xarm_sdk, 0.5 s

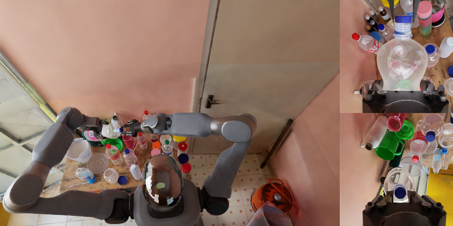R 397 214 459, 30 76 -58, -95 16 -28, 29. L 436 313 383, 23 -29 -93, -94 16 -29, 75. Camera -157 -23 1407, 56 -3 -83, -9 -100 -2
right.set_servo_cartesian([397.0, 213.9, 458.6, -154.1, 50.3, -79.2])
right.set_gripper_position(237)
left.set_servo_cartesian([435.5, 313.1, 383.1, -162.8, -13.9, -103.7])
left.set_gripper_position(614)

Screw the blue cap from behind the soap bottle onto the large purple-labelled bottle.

right.set_servo_cartesian([401.1, 224.0, 453.2, -154.1, 50.2, -79.0])
right.set_gripper_position(102)
left.set_servo_cartesian([435.6, 313.0, 383.3, -162.8, -13.9, -103.7])
left.set_gripper_position(428)
